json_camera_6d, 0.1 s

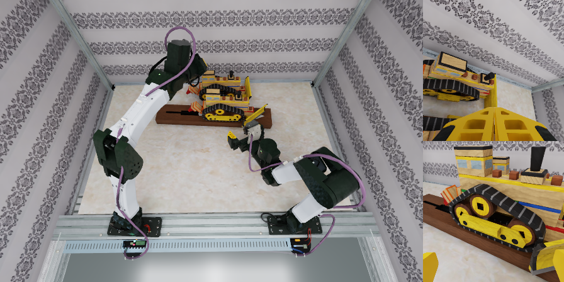R 124 -49 850, -45 -72 53, 89 -40 21, 93. L -38 -287 769, 40 -49 77, 75 -31 -59, 0. Camera 848, -1 -49 -87
{"right": {"position": [0.124, -0.049, 0.850], "rotation": [-0.064, -0.567, -0.821, 0.892, -0.401, 0.207], "gripper": 0.093}, "left": {"position": [-0.038, -0.287, 0.769], "rotation": [-0.525, -0.815, -0.244, 0.750, -0.307, -0.586], "gripper": 0.000}}

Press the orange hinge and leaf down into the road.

{"right": {"position": [0.124, -0.049, 0.850], "rotation": [-0.064, -0.567, -0.821, 0.893, -0.401, 0.207], "gripper": 0.093}, "left": {"position": [-0.042, -0.265, 0.798], "rotation": [-0.492, -0.849, -0.193, 0.779, -0.331, -0.532], "gripper": 0.000}}
